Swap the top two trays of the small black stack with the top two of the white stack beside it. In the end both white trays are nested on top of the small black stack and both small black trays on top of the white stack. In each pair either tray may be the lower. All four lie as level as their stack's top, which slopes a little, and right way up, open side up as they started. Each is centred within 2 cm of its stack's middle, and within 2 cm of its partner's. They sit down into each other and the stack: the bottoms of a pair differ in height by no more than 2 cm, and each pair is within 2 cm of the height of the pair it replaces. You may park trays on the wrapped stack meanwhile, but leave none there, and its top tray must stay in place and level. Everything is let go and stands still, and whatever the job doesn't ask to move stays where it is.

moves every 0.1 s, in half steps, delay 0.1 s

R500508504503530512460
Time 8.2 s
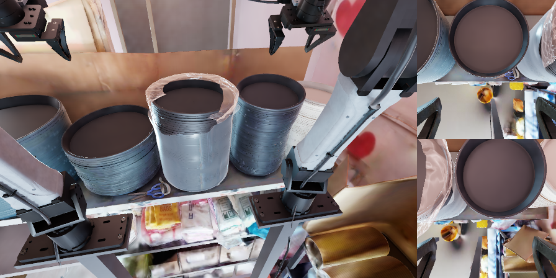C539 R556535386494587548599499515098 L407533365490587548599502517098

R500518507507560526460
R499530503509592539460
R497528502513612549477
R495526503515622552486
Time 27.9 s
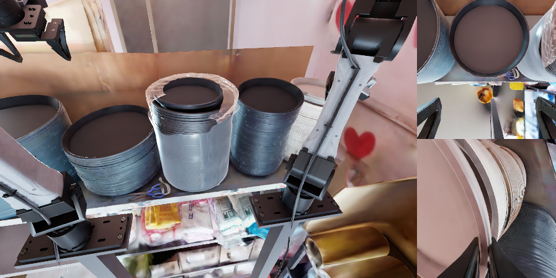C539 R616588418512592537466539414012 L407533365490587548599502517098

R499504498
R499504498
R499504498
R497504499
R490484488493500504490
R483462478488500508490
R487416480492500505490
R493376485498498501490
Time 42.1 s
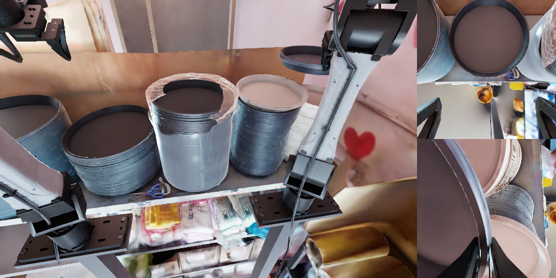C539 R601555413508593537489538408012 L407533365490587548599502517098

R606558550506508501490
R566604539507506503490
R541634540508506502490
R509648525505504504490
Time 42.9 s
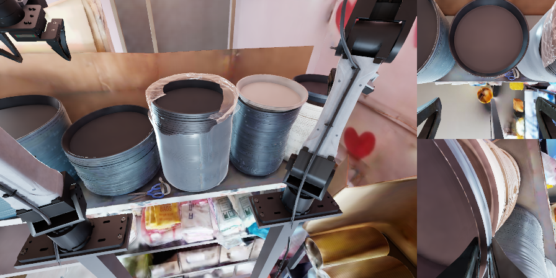C539 R617586417509594533479534408012 L407533365490587548599502517098

R492536503502500503490
R491526501
R490524499
R490520499
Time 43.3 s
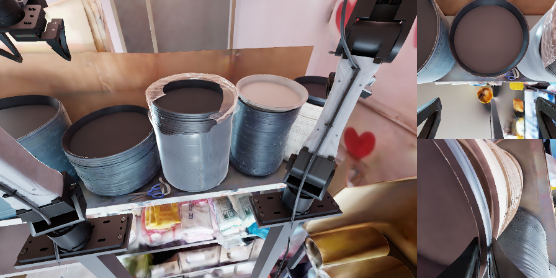C539 R617589418510593535479536409012 L407533365490587548599502517098

R489520498499500506490
R488520496499500506490
R488520496497500507490
R488516496499500506490
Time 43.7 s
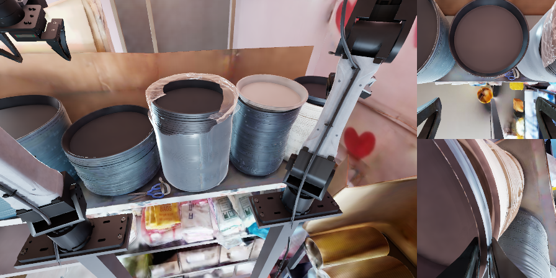C539 R617590418510593535479536409012 L407533365490587548599502517098

R491508501
R491508501
R494502502
hold
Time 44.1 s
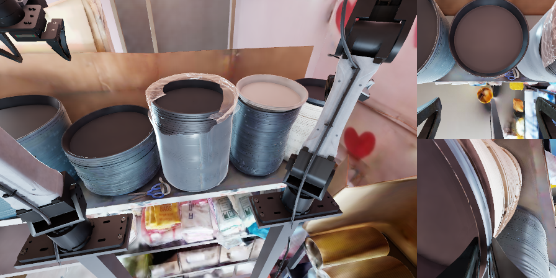C539 R616591417509593534478536409012 L407533365490587548599502517098

hold
hold
hold
R502500499498500501540
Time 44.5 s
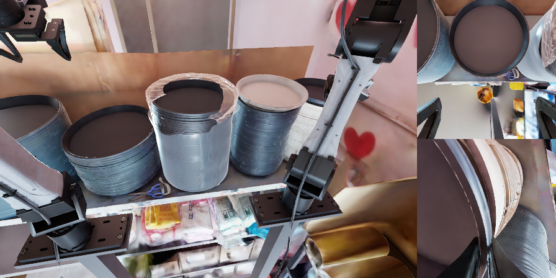C539 R616591418508593535478536409012 L407533365490587548599502517098

R501500497498500501540
R498500494497500502540
R496502491495500503540
R492484477493500504540
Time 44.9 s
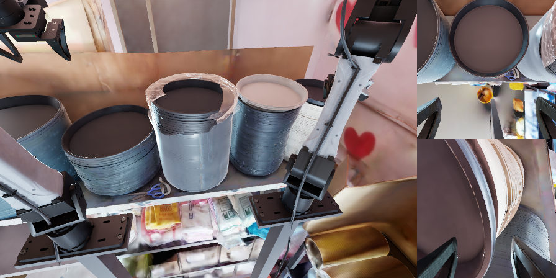C539 R616591418508593536478537410065 L407533365490587548599502517098

R488466463490498507524
R485422448492498505506
R484376439496498500500
R487338432507498493500
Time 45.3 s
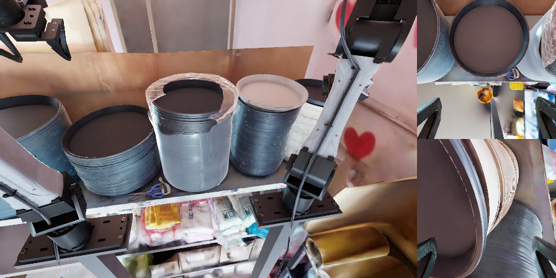C539 R614588415505594533478534408097 L407533365490587548599502517098

R487326425514500489500
R474342416514500489500
R463360414511498491500
R466392429506498491500
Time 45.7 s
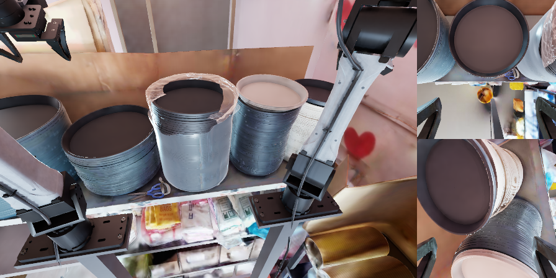C539 R612561407512589544480546413097 L407533365490587548599502517098

R472414442503498493500
R485452462
R491482472
R496498479494498502500
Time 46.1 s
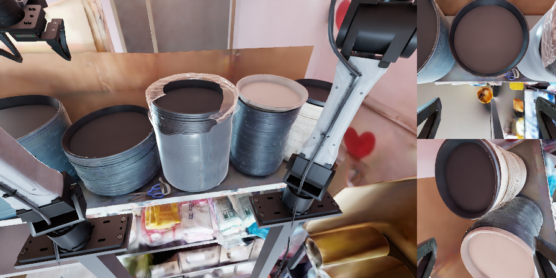C539 R608547401516586549482551416097 L407533365490587548599502517098

R497500481
R498498482
R499498484
R500498486
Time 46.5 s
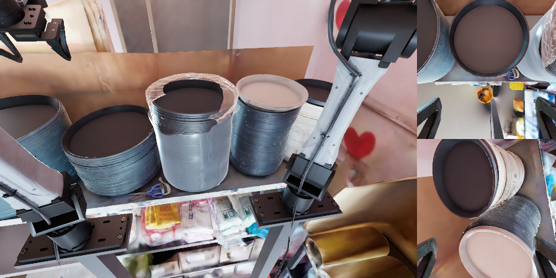C539 R608547400515587548482550415097 L407533365490587548599502517098

R499496491
R500494496
R502492499
R502492499
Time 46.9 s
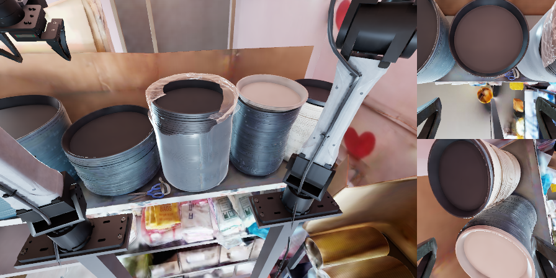C539 R608548398514587546482548414097 L407533365490587548599502517098

R503496501
hold
hold
hold
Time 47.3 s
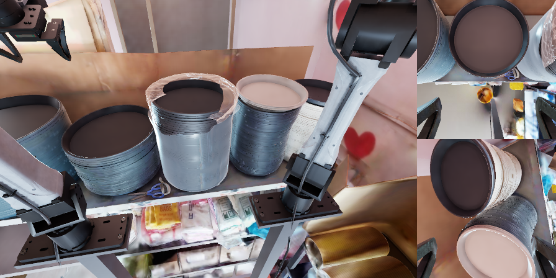C539 R608547398515587547483549415097 L407533365490587548599502517098

hold
hold
hold
hold
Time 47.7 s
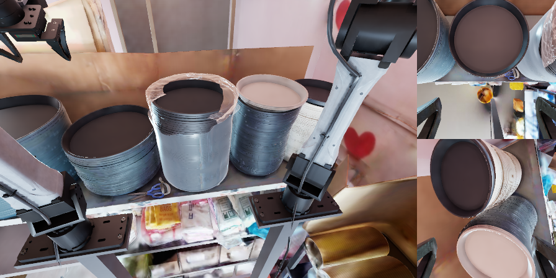C539 R608547398515587547483549415097 L407533365490587548599502517098

hold
hold
hold
hold
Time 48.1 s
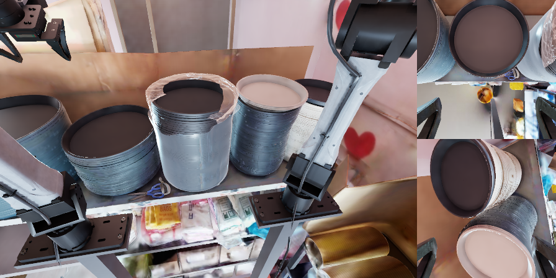C539 R608547398515587547483549415097 L407533365490587548599502517098

hold
hold
hold
hold
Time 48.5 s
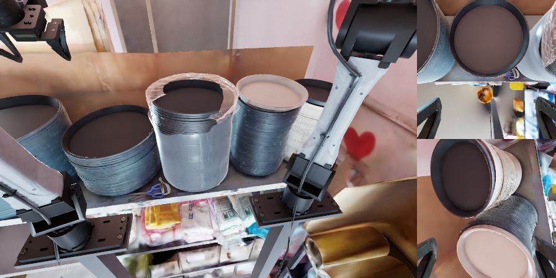C539 R608547398515587547483549415097 L407533365490587548599502517098

done
